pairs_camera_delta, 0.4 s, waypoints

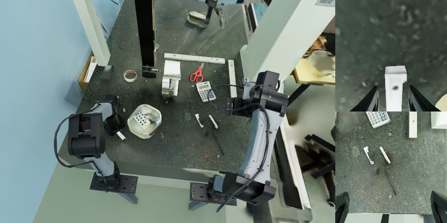R 287 -7 748, 0 8 100, 100 9 -1, 98. L -267 109 1000, -2 52 85, 72 -58 37, 36. Camera 932, 2 -52 -85

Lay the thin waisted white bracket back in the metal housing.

R: position x=+0 y=+0 z=+0 | L: position x=+1 y=-2 z=-2 rotation rx=+0.5 ry=-0.1 rz=+0.1 grip=-32
